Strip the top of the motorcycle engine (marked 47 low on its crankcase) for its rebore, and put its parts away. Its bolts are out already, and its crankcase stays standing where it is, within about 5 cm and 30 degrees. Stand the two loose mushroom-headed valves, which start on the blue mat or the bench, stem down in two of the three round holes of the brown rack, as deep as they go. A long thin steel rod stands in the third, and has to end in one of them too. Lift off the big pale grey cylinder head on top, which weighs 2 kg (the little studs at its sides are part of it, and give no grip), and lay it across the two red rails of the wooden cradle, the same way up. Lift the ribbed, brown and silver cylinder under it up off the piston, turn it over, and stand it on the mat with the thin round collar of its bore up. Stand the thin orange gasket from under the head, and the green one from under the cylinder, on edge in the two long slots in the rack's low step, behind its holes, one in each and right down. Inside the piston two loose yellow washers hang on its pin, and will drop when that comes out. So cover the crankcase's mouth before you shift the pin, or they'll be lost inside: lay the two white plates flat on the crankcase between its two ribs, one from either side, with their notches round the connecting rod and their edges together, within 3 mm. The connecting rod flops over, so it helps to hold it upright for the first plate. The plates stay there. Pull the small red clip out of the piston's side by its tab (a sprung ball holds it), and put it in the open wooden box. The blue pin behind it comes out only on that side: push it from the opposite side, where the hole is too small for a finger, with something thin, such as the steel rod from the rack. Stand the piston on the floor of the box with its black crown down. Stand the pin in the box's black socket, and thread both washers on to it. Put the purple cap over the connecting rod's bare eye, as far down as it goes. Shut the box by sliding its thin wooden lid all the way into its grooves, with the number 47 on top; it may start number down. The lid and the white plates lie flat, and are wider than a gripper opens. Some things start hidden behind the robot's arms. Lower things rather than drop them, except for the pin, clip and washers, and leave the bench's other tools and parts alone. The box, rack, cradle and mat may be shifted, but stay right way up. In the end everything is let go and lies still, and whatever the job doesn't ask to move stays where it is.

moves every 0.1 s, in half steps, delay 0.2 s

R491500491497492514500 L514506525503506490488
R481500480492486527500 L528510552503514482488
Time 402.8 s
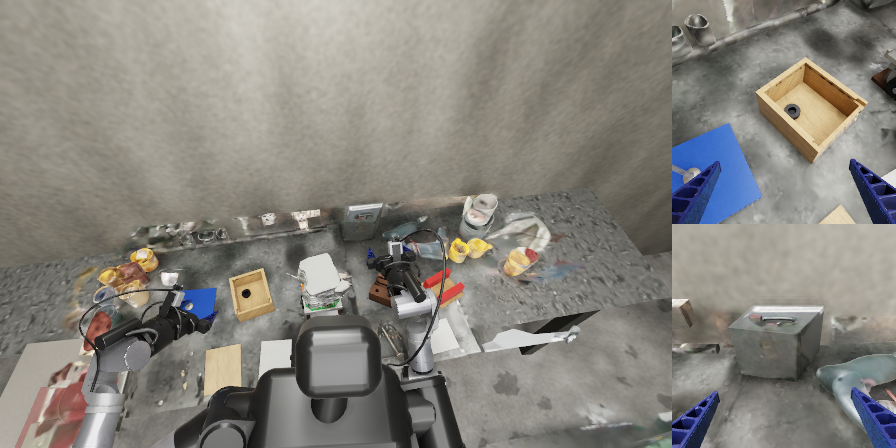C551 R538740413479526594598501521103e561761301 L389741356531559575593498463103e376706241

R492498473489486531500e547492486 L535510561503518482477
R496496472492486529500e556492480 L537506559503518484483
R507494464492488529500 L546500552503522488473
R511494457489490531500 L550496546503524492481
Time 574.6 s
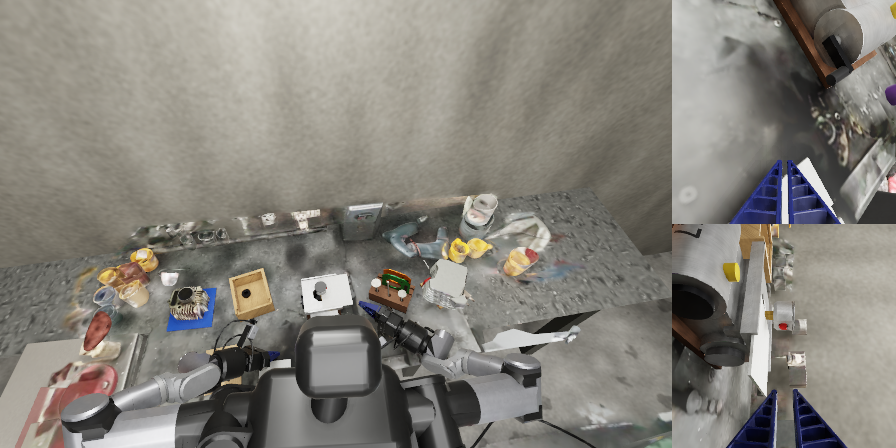C551 R514761367414501551498400499014e612718293 L446784332562566543579453460008e369694263

L491496489534510507500e532572380
L487496485532510505500e555602344
L483492489536508507505e572590355
L479494486537508511505e580568382
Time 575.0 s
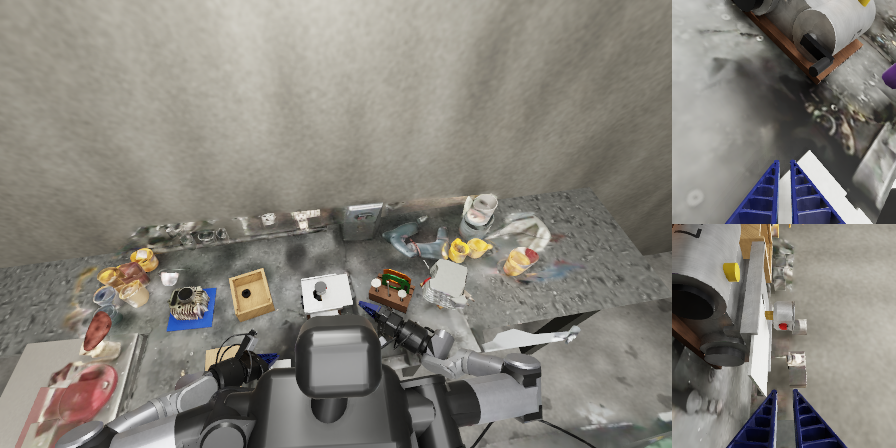C551 R514761367414501551498400499014e612718293 L445784330562559551577467445011e371699252

L477496482533508511505
L476496480531508513500
L474496478529506514500
L474498476529506514500
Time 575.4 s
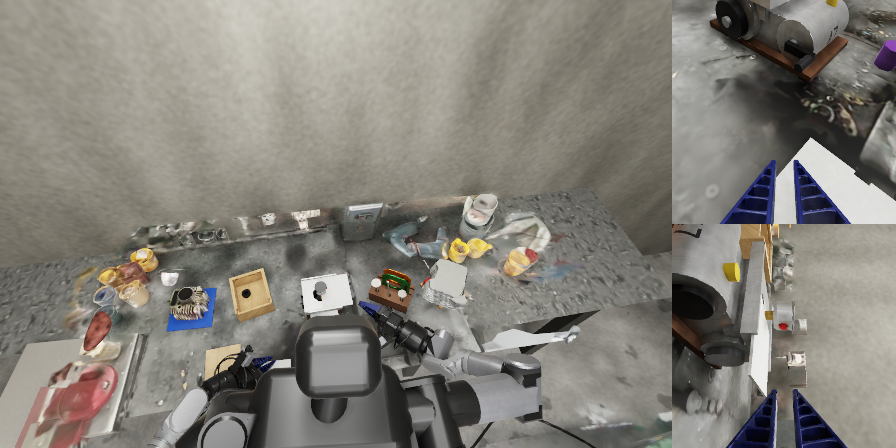C551 R514761367414501551498400499014e612718293 L443782327564548560573488433016e386714227

L472498472529508516500
L472498472529506518500
L472500470529506518506
L472500468529506518506
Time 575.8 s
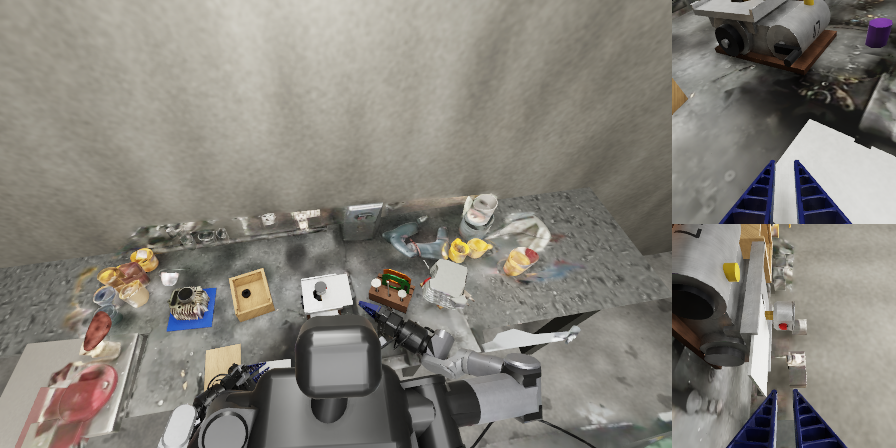C551 R514761367414501551498400499014e612718293 L438780321563540567567516427017e403721215

L470502468528506520506
L473502466526504520500
L475502466526504520500
L475502466528504520500
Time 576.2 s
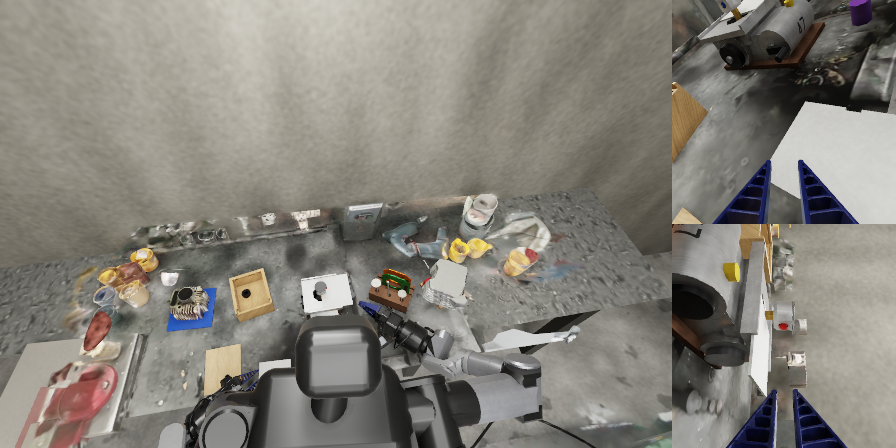C551 R514761367414501551498400499014e612718293 L433780314562534571558541430024e416724210

L477504466528502520500
L479506466526502522500
L482506469526502522500
L482506469528502522500e510498497
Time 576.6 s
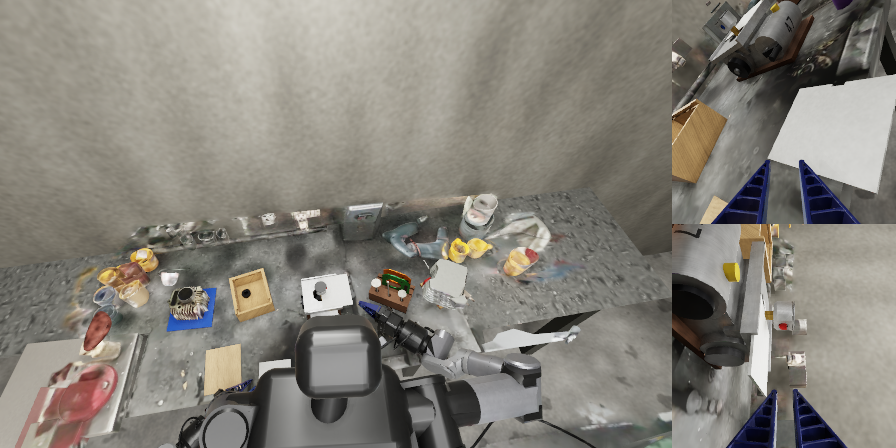C551 R514761367414501551498400499014e612718293 L429780307560528575547564439025e425726208

L486508471528500522500e502494496
L493514465524500520500
L498512470526500520500
L496512476528498522500
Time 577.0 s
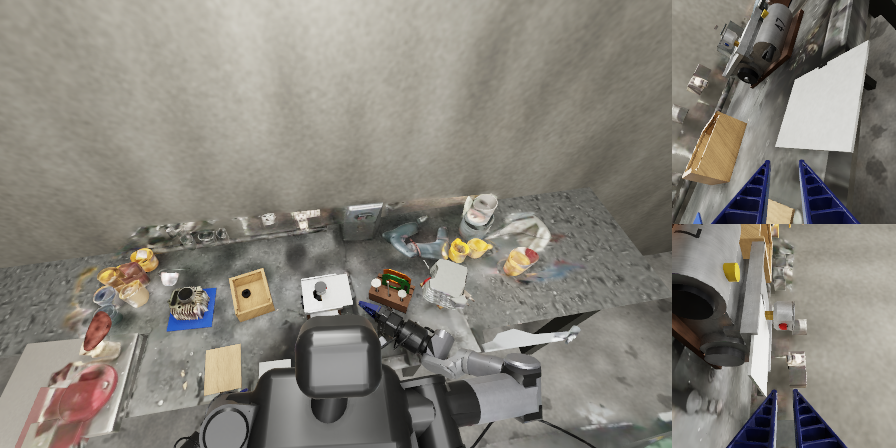C551 R514761367414501551498400499014e612718293 L427781300557521579533583454025e429727208

L500514480528498522500e502506502
L504516480526496522500e494504502
L514520479523498518500
L515518485523496514500
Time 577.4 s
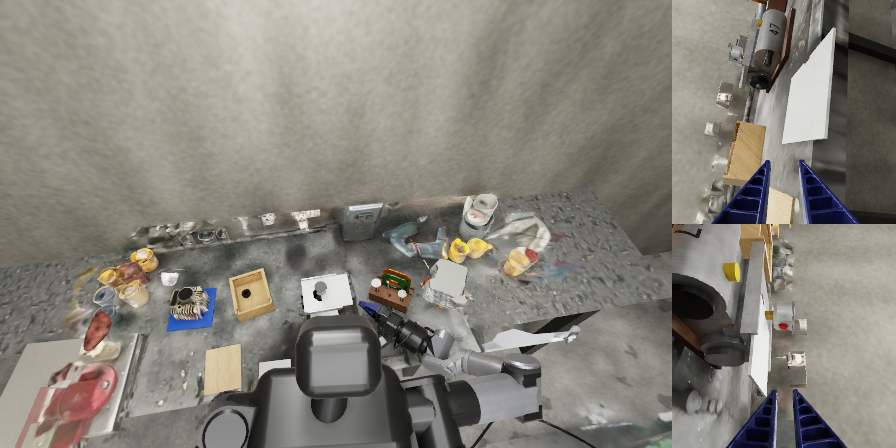C551 R514761367414501551498400499014e612718293 L427783295554513583517595474025e432730209

L513514493519496512500
L511512493513498509500e484500501
L508510495509498507500e474494498
L511512493506500504500
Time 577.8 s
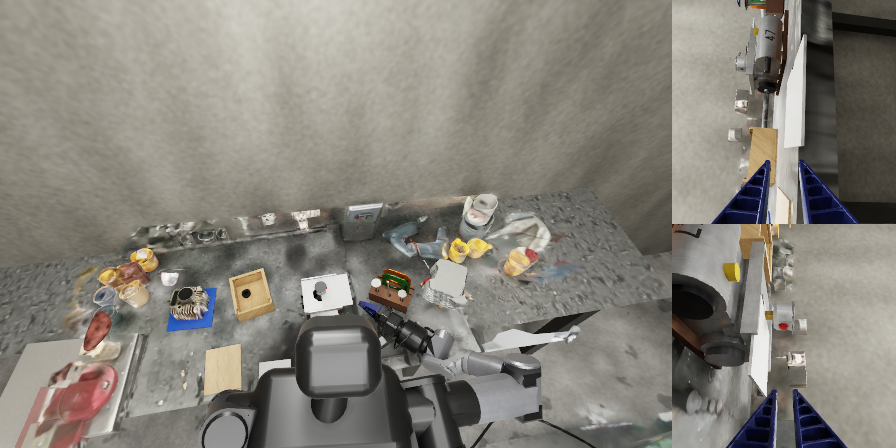C551 R514761367414501551498400499014e612718293 L429786293551506586507599490025e435734211

L508510495508498505500
L506508498508498505500
L506508498508498505500e476496500
L508506499508500505500e470494500
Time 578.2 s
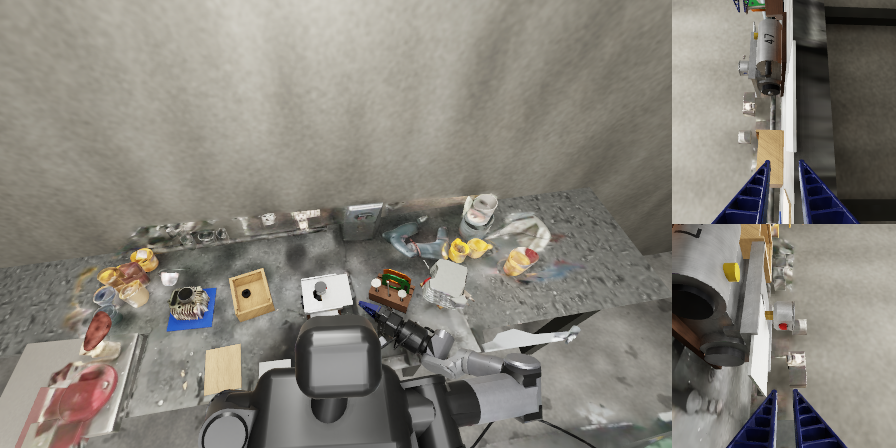C551 R514761367414501551498400499014e612718293 L431787291550503587503600495025e432734211

L508508495
hold
hold
hold
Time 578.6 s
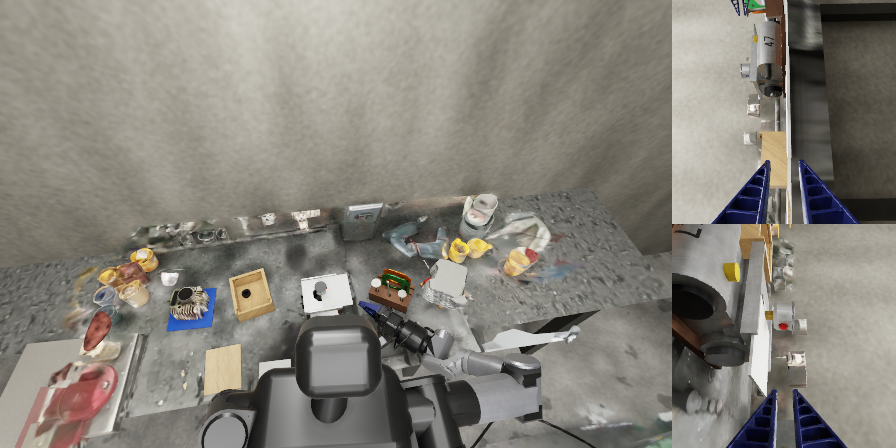C551 R514761367414501551498400499014e612718293 L432788291549501587500600499025e429734211

L503502508
L509504517502498500500
L512502523
L514500523
L512500521e494496498
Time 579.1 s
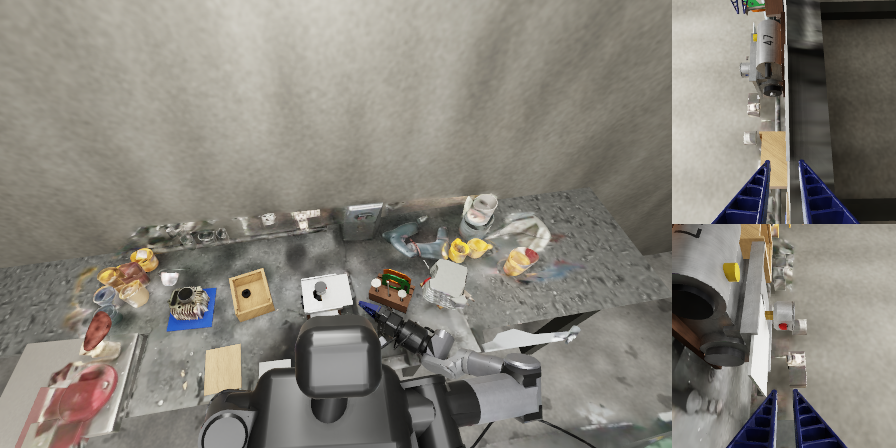C551 R514761367414501551498400499014e612718293 L433789293549500587500600500025e429734212

L511500517e490494497
L509500511
L507500511
L505500510
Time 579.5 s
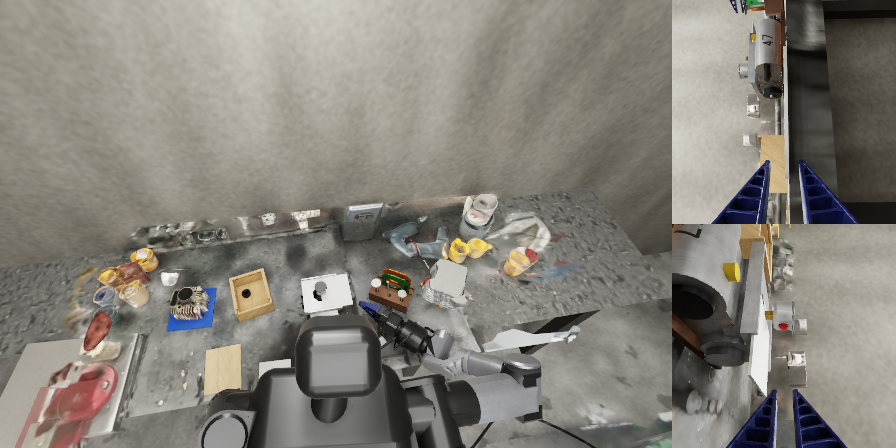C551 R514761367414501551498400499014e612718293 L435789297549500587500600500025e429734212

L505500510
L507500511
L507500509
L504500504500500500476
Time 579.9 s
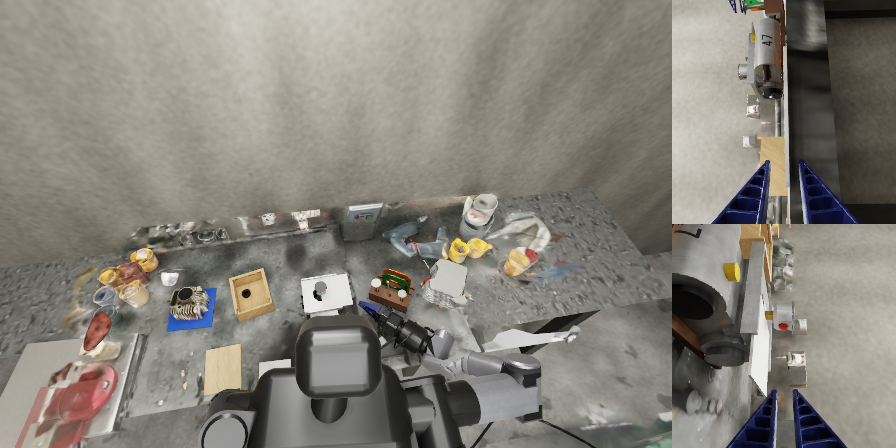C551 R514761367414501551498400499014e612718293 L436789298549500587500600500025e429735212

L502500502500500500476
L502500502500500500488
hold
hold
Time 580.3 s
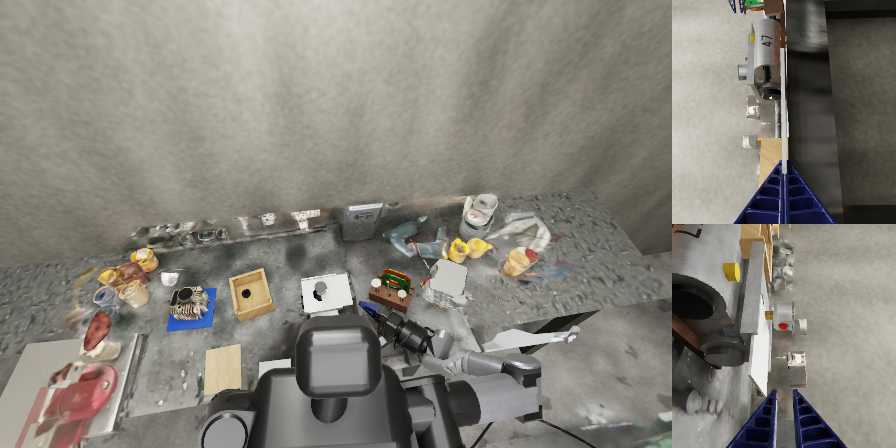C551 R514761367414501551498400499014e612718293 L437789299549500587500600500003e430735212

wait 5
R494494504484502497507 L500474504
R489486509471504492507 L500450506
R481476507469500491512 L496448520498502506498
R477478506466500493508 L495458536493506509498
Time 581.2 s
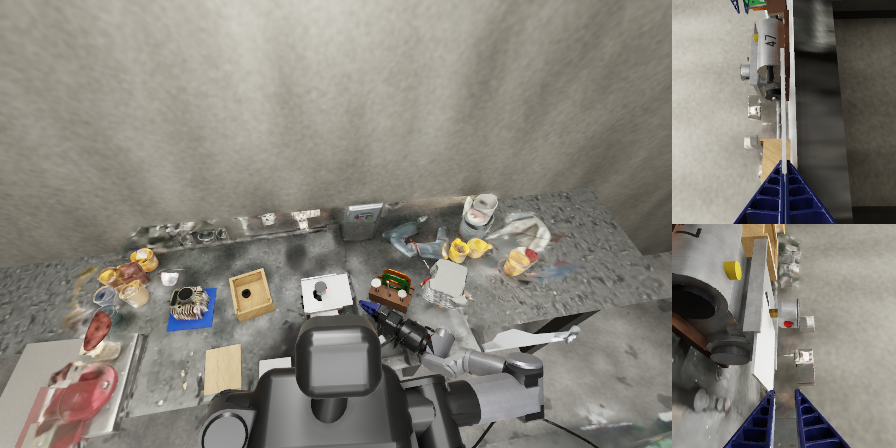C551 R514761368415508552496400508019e612716293 L437786300549500587500600500003e430733211

R475478508466500495512 L496464546495508510498
R473480506468498495508 L496468552495508510498
R473482506468498495511 L496466554495506512498
R473482506466500497508 L494462554497506512498
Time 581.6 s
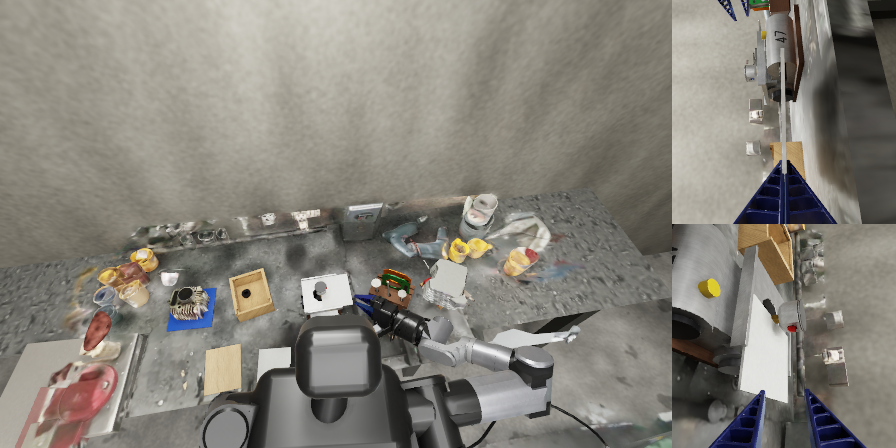C551 R510759370416525548491406534034e613708295 L437778308552506585495600496003e427727208

R471482508466500497512 L492462552497506508498
R471484510468500495508 L490462551497504508498
R471486510468502497511 L490462551499502508498
R471488510468502497508 L492462552
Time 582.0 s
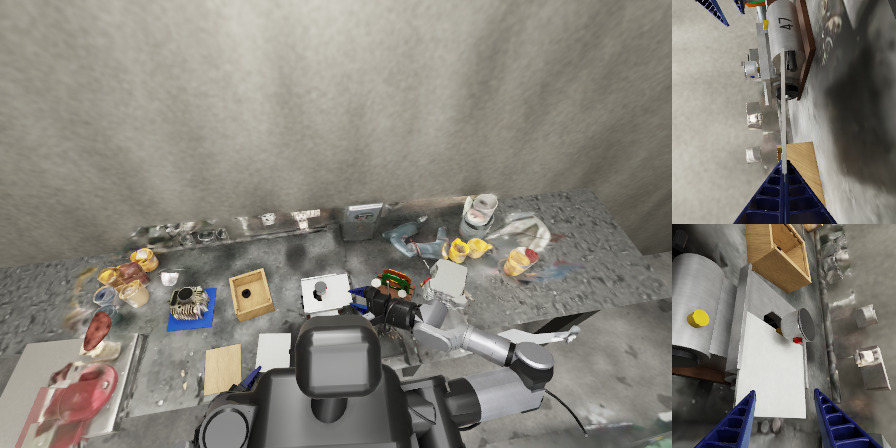C551 R505757370417538540489417555047e612709298 L435772318554512583490599493003e421725209

R471490510466504497511 L498464556
R473490512466504497508 L503468558502498502498e479518516
R473494512468504497507 L511474559502496502498e484524519
R473494514468506499500 L515476559502494500498
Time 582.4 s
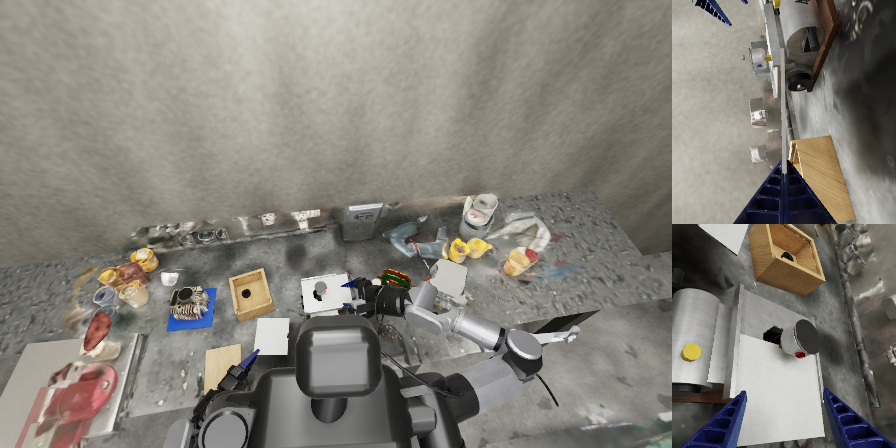C551 R499755372419550529489437577062e608711309 L434764330554514583487599492003e412725212

R475496512466508499500 L523482558502494500498
R477498514466510499500 L528486556502494498498
R477500516466510501500 L534490555500496496498
R479502516468510503500 L536496555500496498498
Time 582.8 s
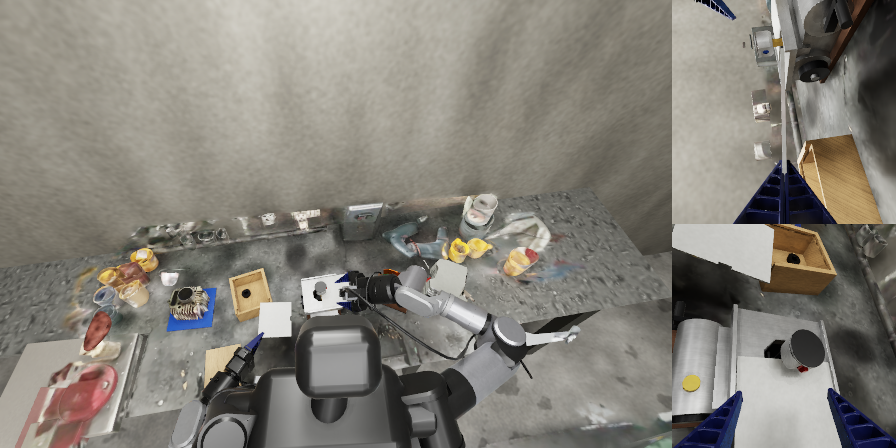C551 R494755373420557520493459591067e601712318 L437760343549514586487599491003e407730217

R485502517470512504500 L536498551500496498498
R487502515476510504500 L531498541500496498498
R491502513482508505500 L526500532
R495504508488504501500 L517500517
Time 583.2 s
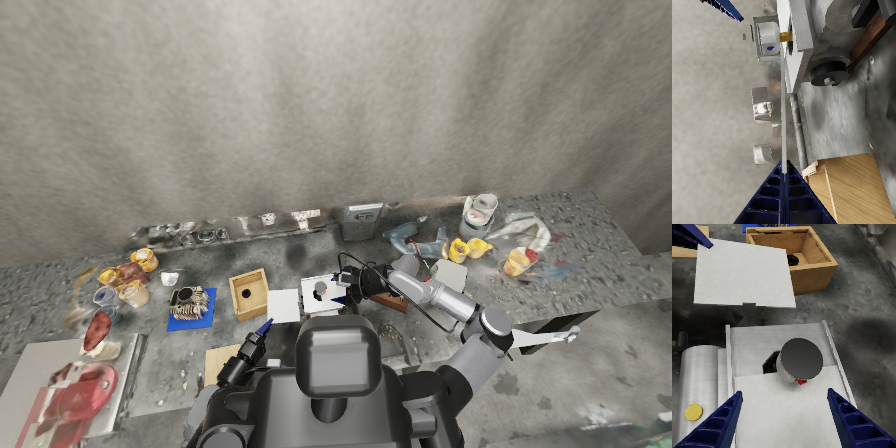C551 R490755376420559512501480598067e595713325 L443760354545513588489599491003e399735226

R496504506490504501500 L511500513500500500498
R494502506490506503500 L509502517500498498498
R496502506490504503500 L513502517
R496502504492502501500 L509504513498498500498
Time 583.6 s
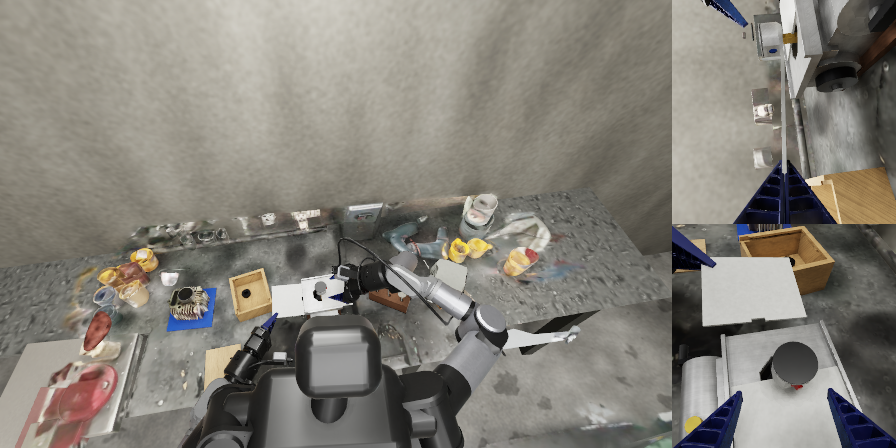C551 R488755377419558510504489599067e593714327 L446760358544513589490599491003e395737232

R498502504494502502500 L507504511
R498500502494504502500 L507500509
R498502504494504502500 L505500508
R498502504 L505502508500498500498
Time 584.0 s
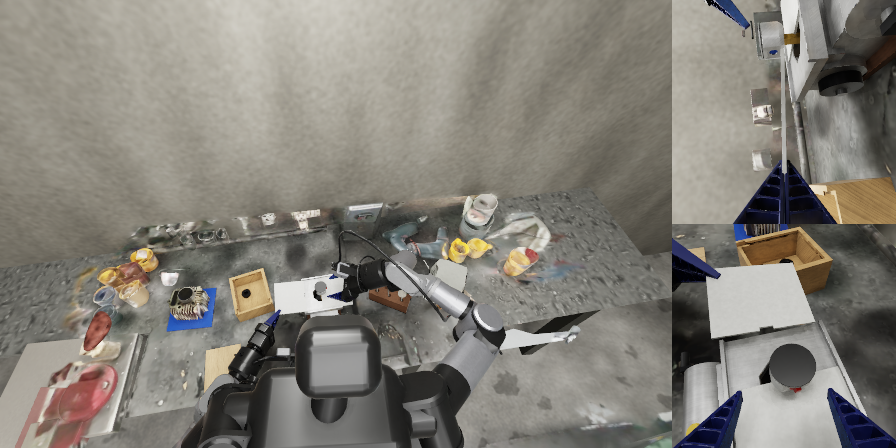C551 R488755378419558509508495600067e591715328 L448760361543513589490599490003e392739237

R498502502496502502500 L505504508
L504502504
hold
hold
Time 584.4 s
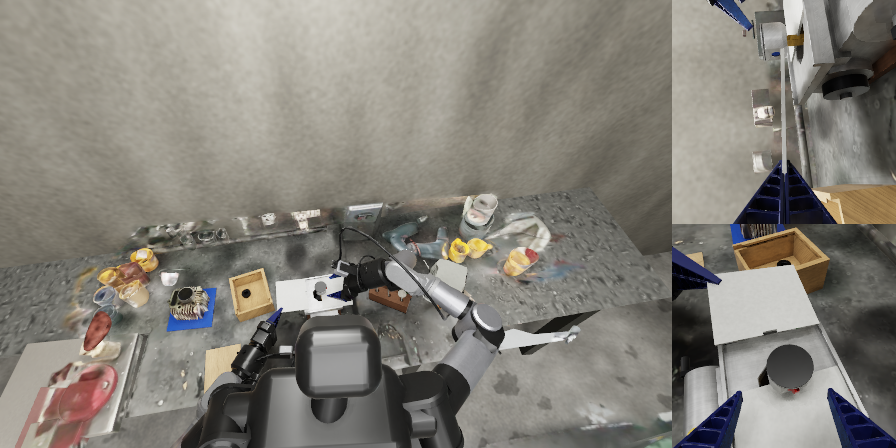C551 R487756379418557509509498600067e591715328 L449760363543512590491599490003e391739239

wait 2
R486512503
R474520504498500500500
R474520504
R480514504
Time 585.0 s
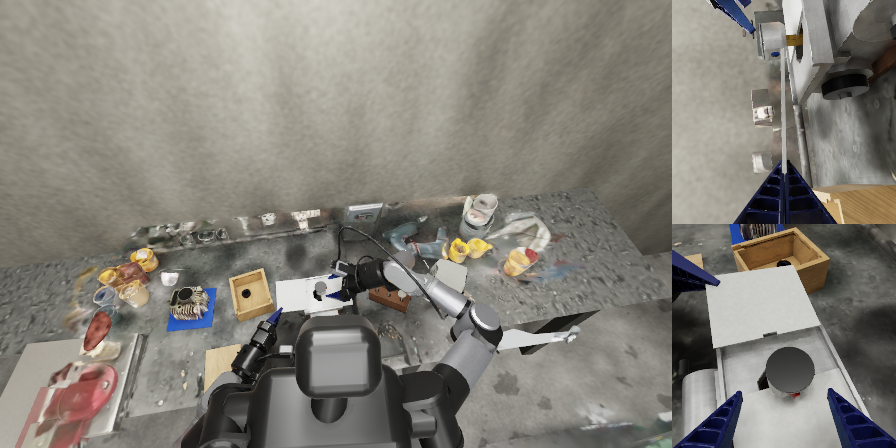C551 R486757379418557508510499600067e590716329 L449760363543513590491599490003e391739240

R484512503
R488510503
R490508503500498498500
R494504504
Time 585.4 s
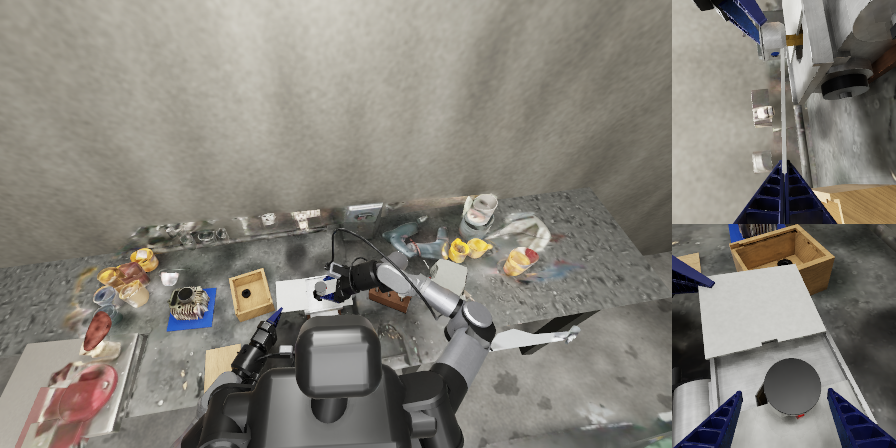C551 R481760379418557508509500600067e586718331 L449760363543513590491599490003e391739240

R496502504500500500491
R496504502500500500491
R494504502502500500488
R496504502502500498492
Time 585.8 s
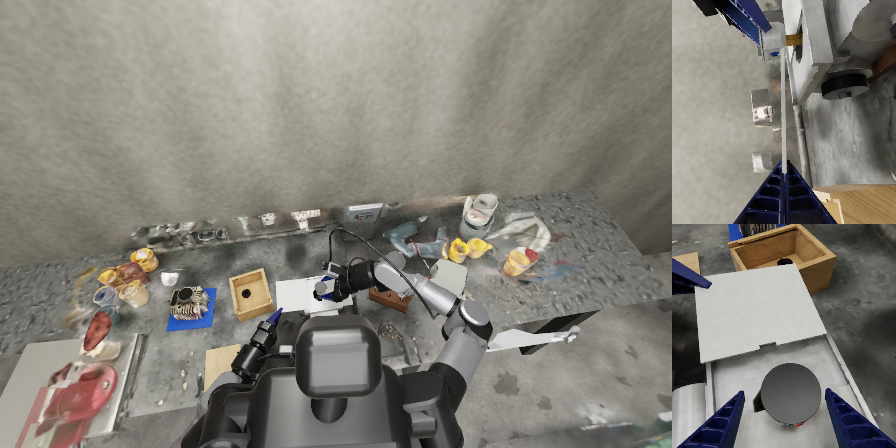C551 R480761380418557507509501600062e585719332 L449760363543513590491599490003e391739240

R496504500500500498489
R494502500500498500492
R496502502
hold
